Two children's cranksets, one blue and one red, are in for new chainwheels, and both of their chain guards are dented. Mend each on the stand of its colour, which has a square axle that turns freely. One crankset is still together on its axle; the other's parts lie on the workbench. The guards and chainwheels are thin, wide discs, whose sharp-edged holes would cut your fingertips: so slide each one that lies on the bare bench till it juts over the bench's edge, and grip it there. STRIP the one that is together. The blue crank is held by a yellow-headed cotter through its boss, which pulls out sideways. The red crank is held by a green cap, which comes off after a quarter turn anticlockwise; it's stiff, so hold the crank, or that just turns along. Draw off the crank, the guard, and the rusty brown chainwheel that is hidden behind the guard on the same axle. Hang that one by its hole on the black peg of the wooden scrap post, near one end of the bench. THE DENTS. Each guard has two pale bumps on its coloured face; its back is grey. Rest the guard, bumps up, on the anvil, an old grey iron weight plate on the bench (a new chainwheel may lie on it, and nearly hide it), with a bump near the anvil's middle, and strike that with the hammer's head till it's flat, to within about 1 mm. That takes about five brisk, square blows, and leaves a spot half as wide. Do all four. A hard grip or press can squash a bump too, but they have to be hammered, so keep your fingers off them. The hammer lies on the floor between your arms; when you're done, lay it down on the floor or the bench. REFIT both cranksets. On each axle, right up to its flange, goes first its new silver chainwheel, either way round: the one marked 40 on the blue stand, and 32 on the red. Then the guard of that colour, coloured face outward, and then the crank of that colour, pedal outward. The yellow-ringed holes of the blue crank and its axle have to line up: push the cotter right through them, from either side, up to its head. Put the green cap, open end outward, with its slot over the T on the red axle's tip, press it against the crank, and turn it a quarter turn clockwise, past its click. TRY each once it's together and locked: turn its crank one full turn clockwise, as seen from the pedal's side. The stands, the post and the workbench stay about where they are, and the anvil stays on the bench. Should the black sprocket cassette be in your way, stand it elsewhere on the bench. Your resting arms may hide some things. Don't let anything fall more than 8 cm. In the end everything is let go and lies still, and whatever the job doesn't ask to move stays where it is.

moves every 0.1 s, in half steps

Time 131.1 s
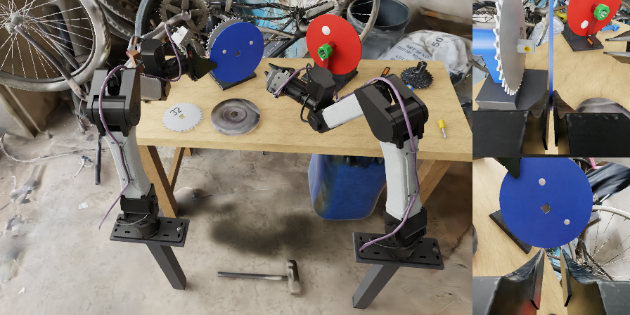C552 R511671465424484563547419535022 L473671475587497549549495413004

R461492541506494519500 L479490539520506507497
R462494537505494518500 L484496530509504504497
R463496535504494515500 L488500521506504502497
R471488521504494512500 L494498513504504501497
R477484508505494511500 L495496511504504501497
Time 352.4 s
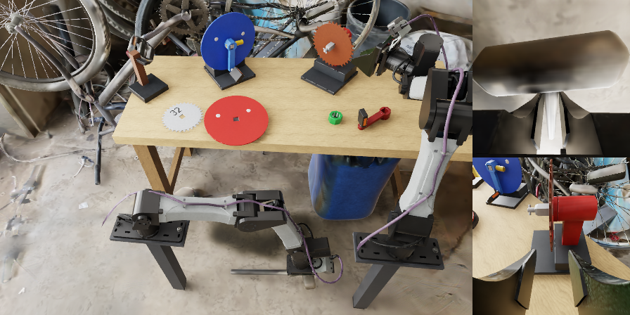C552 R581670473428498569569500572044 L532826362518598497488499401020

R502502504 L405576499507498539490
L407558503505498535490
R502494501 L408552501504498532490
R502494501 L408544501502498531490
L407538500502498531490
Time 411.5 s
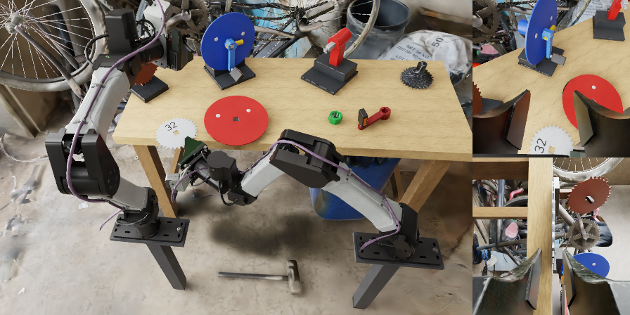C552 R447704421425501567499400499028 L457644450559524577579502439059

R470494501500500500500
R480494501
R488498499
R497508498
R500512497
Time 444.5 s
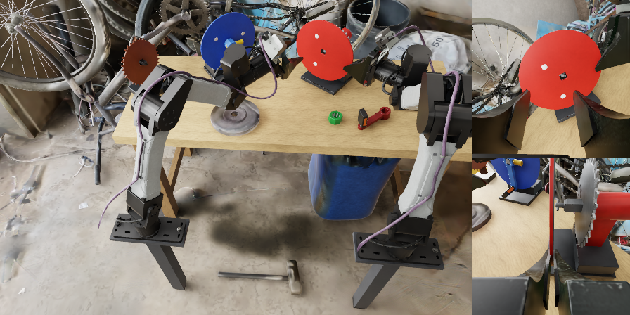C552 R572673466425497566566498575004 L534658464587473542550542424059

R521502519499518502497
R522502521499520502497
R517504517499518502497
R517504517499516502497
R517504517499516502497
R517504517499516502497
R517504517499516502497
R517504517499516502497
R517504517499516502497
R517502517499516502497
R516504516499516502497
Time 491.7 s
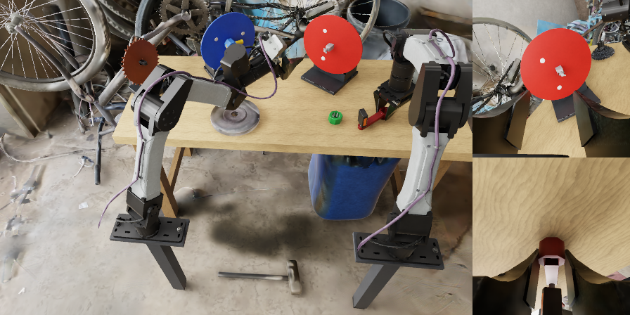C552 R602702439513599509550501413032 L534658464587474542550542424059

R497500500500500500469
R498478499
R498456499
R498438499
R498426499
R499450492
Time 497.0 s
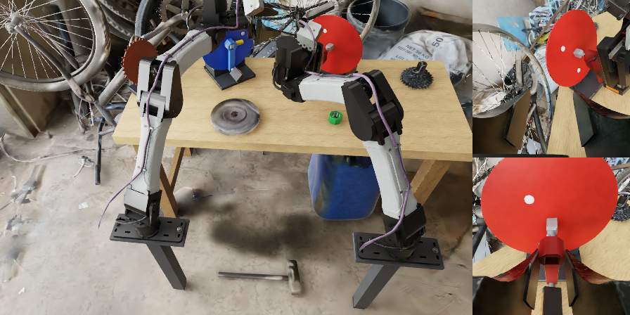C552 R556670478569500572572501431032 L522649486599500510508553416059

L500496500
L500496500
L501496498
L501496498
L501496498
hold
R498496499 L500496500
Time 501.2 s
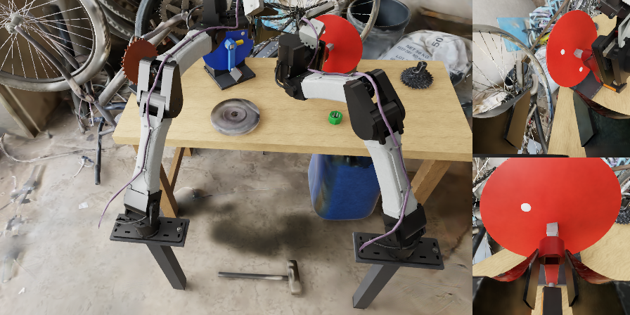C552 R558669479568501573573500432032 L522649486599500510509554416059

R510504510
R510504510
R510504510
R509502509
R509502509
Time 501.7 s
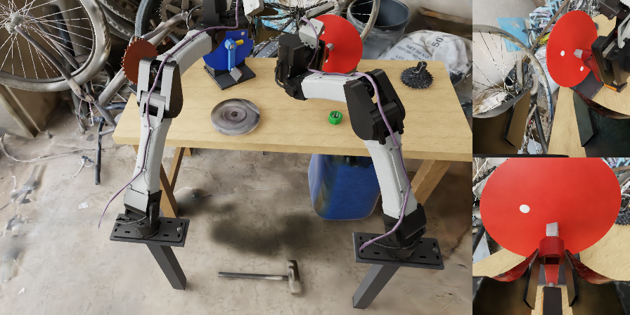C552 R558669479568501573573499432032 L522649486599500510509554416059

R509504509
R509504509505498503490
R509504509505498503490
R509504509505498503490
R509504509505498503490
R505504506502498501490
R501504506498498499490
R500504503498500496490
R499504502495500494490
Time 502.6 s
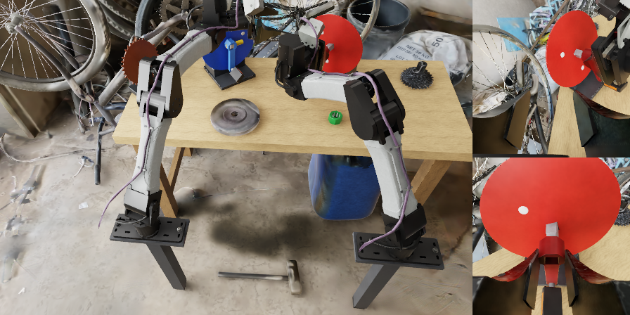C552 R558669479568501573573497432032 L522649486599500510509554416059

R497504500493500493490
R496504499493502493490
R494504498491502491490
R492504497491504491490
R491504496491504491490
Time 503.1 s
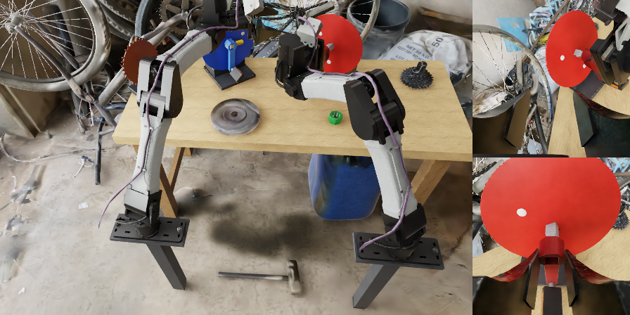C552 R558669479567501574574491433032 L522649486599500510509554416059

R489504495490506490490
R490504493491506489490
R489506492489506487490
R486506492491508489490
R484506491491508491490
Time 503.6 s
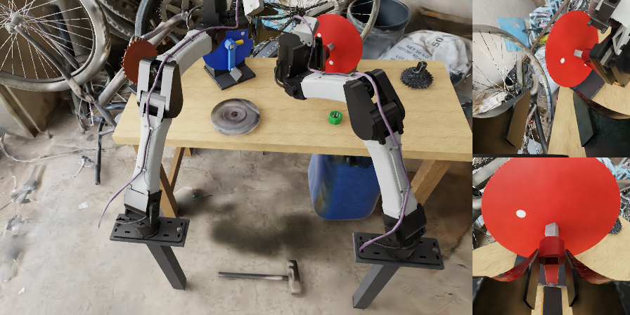C552 R558669479567501574573482435032 L522649486599500510509554416059

R484506491496508495490
R484506491500508497490
R484506491500508500490
R486506492502508501490
R484506491502508501490
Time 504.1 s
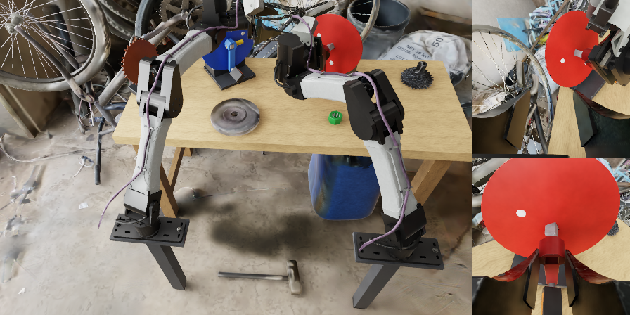C552 R558669479567501574573479435032 L522649486599500510509554416059

R484506491502508501490
R487506494502508501490
R492506494
R491506496
R494512498
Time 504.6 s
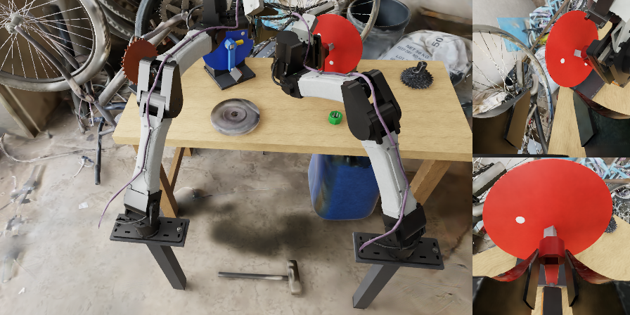C552 R557666479571499571570485430032 L522649486599500510509554416059

R495524497492498494490
R495528497490498493490
R494528498490498493490
R497528498490498493490
R500526500492498494490
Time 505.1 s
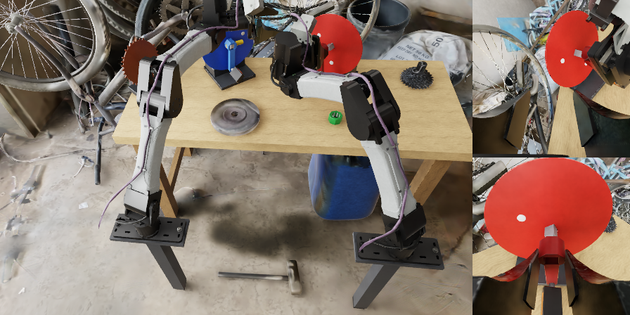C552 R557667478570499571570483431032 L522649486599500510509554416059

R502520501493498495490
R502512501
hold
hold
R500496503
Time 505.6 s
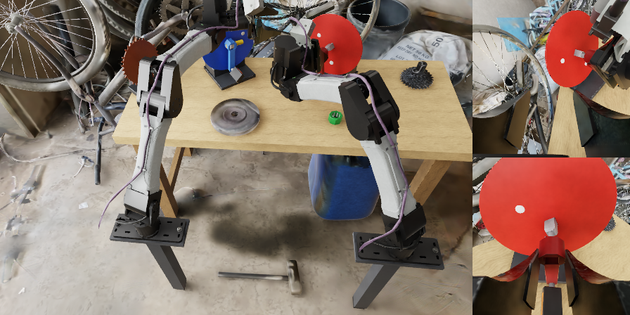C552 R557670478570500571570480431032 L522649486599500510509554416059

R502496501
R502496501
R500496500
R500496500
R502496501
R502496501495500497490
R502496501490500490490
R500496503486500485490
R500496503481500482490
R499496504481500482490
R498496506481500482490
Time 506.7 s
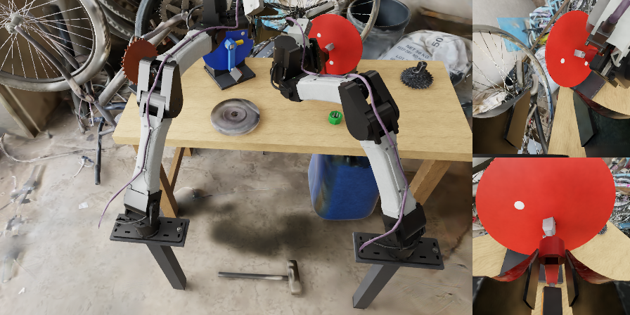C552 R557670478570500571567468433032 L522649486599500510509554416059

R498494506481500479490
R497494505481500479490
R495492507482500480490
R495488507484500484490
R494486508491500489490
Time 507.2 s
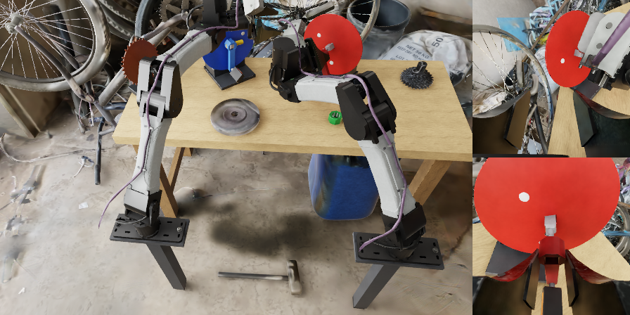C552 R558671478571501571562451439032 L522649486599500510509554416059

R495484507496500495490
R495488507
R494490505
R494490505
R495490507
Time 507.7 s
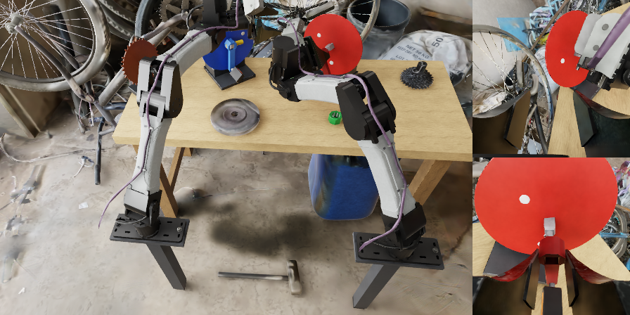C552 R557670478571500571561450439032 L522649486599500510509554416059

R495492504
R496498502
hold
R497504500
hold
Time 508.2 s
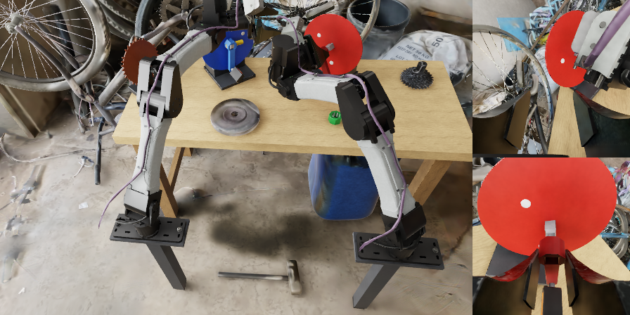C552 R557669479571500571561450439032 L522649486599500510509554416059

hold
hold
hold
R502500501
R503502502
R503502502
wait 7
R505500503
R505500506
R507500510500498500490
R510500514500496500490
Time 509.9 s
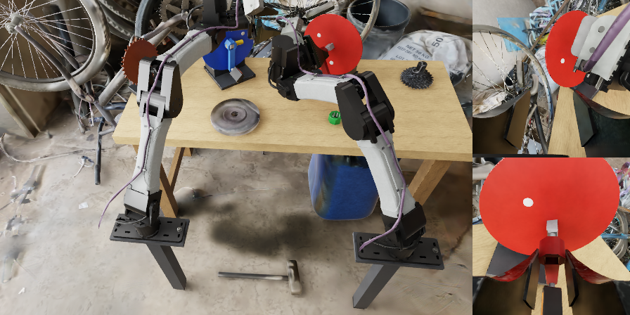C552 R557670479570500572562449440032 L522649486599500510509554416059

R517498517
R522496521503496500490
R524496522
R529496525503494500490
R529496525504494501490
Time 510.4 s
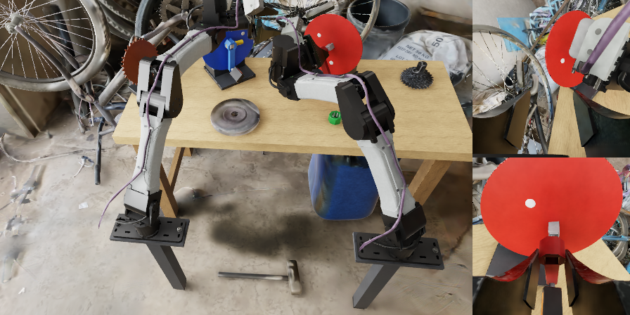C552 R557670480569500572562448441032 L522649486599500510509554416059

R529496525503494502490
R529496525503494502490
R527496524503494502490
R526496526504494501490
R523496523504494501490
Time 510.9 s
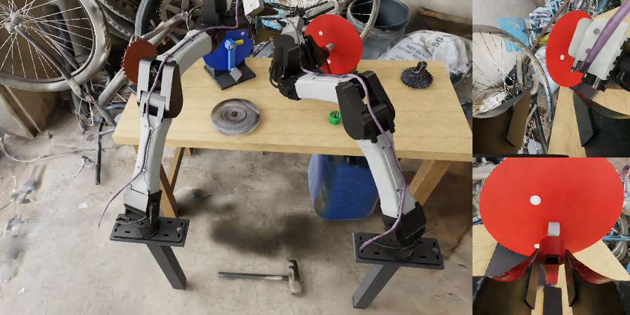C552 R558670480569500572562448441032 L522649486599500510509554416059

R523496523503494502490
R524496525503494502490
R523496523503494502490
R523496523504494501490
R523496523505494503490
R519496521507494505490
R521496519507494505490
R519496518508494506490
R517496517510494507490
R516496516511494508490
R517496514511494508490
R515494513512494511490
R515494513514494512490
R515494510514494512490
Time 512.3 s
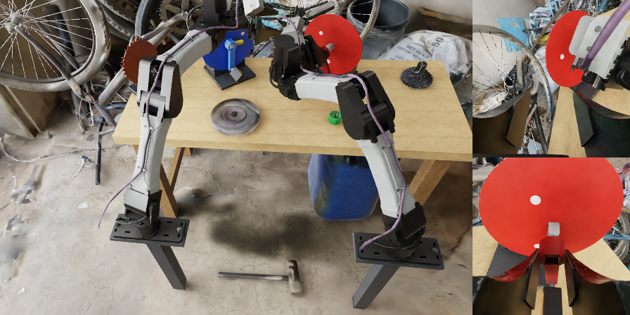C552 R558670480570500572562450440032 L522649486599500510509554416059

R515494510512494511490
R514494508512492511490
R514494508512492511490
R513494506512492511490
R513494506510492507490
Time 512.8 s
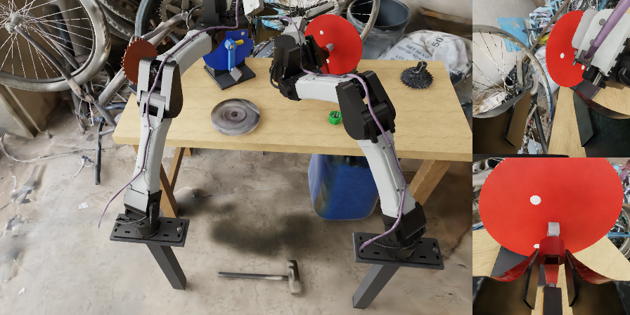C552 R558670480570500572564455438032 L522649486599500510509554416059

R513494506508492506490
R513494506507492505490
R514494505503494502490
R513494506503494502490
R513494506
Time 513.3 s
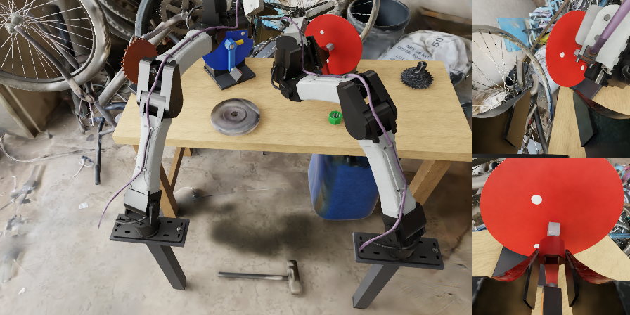C552 R558670480568499573566457439032 L522649486599500510509554416059

R513494506
R513494506
R514492505
R513492502
R513490502
R513488499
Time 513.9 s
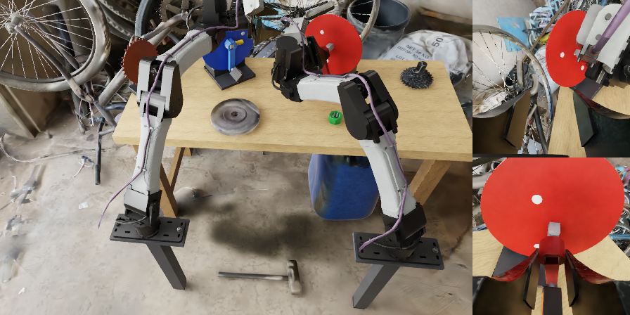C552 R558670480567500574567457439032 L522649486599500510509554416059

R513488499
R514488500
R514488500
R513488499
R513490499
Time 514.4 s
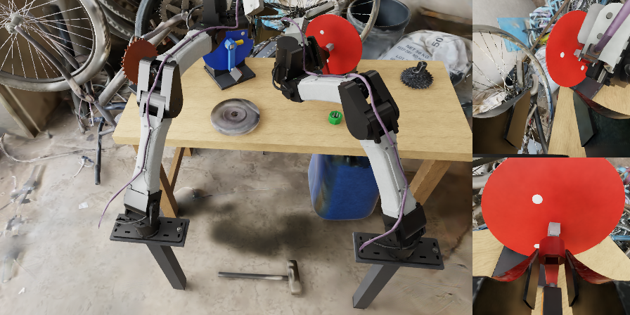C552 R558670480566500575568457440032 L522649486599500510509554416059

R512490501
R512488501
R512490501
R508490499
R505490496
R502490494
R497492493
R497492493504504505490
R497492493505504506490
R497492493509504509490
R497492493509502509490
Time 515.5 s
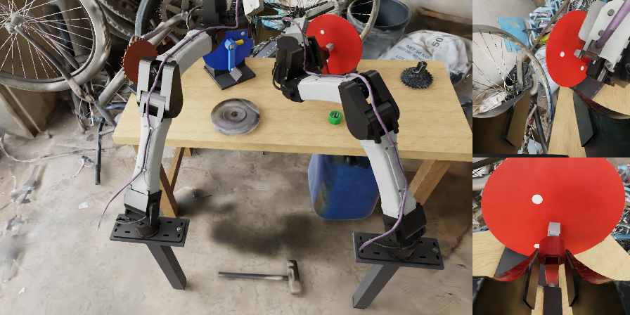C552 R558670480566500575568459439032 L522649486599500510509554416059

R499492494512502511490
R499492494512502514490
R499492494514502515490
R499492494514502515490
R499492494510502510490
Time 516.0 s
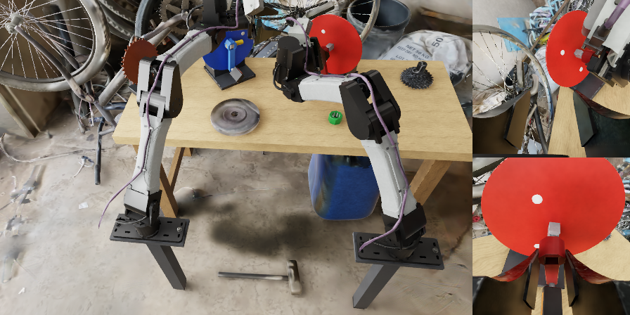C552 R558670480566499575571468437032 L522649486599500510509554416059

R499492494507502507490
R499492494505502503490
R499492494
R499492494
R499492494
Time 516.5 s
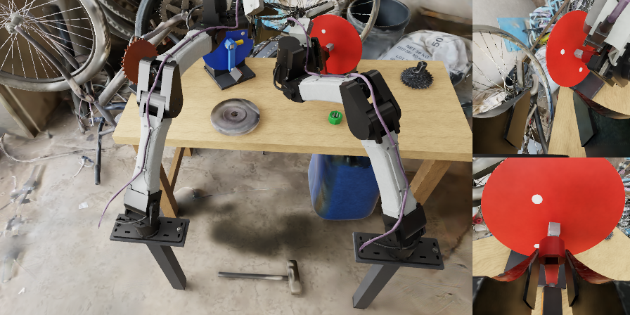C552 R558670480566499575571470436032 L522649486599500510509554416059

R501492496
R501492496
R501492496
R501494496
R501494496
R501494496
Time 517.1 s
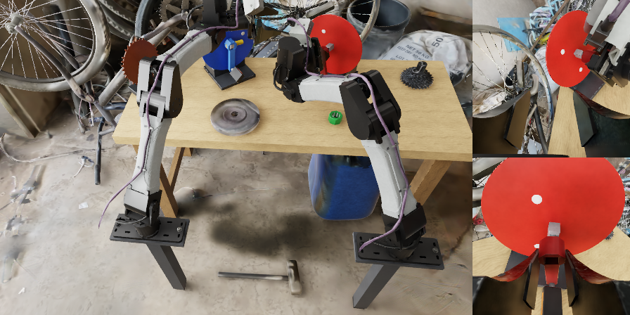C552 R558670480566499575571471436032 L522649486599500510509554416059

R501494496
R501494496
R501494496
R501494496
R500494497
R500494497
R500494497
R498494499
R500494497
R498494499
R498496499
R498496499
